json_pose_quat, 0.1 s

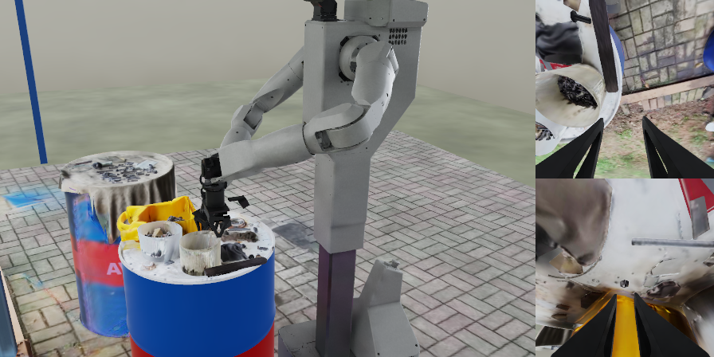R 557 -51 30, 20 -24 -95, 77 64 0, 22. L 573 287 189, 0 0 -100, 0 100 0, 49. Base. Camera 881 1727 900, -30 -89 -34, -95 32 0
{"right": {"position": [0.557, -0.051, 0.030], "rotation": [0.143, 0.417, 0.895, -0.066], "gripper": 0.022}, "left": {"position": [0.573, 0.287, 0.189], "rotation": [0.002, 0.002, -1.000, -0.002], "gripper": 0.049}, "base": [0.000, 0.000, 0.000]}

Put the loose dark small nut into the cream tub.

{"right": {"rotation": [0.144, 0.418, 0.895, -0.066], "gripper": 0.023}, "left": {"rotation": [0.002, 0.001, -1.000, -0.002], "gripper": 0.050}}
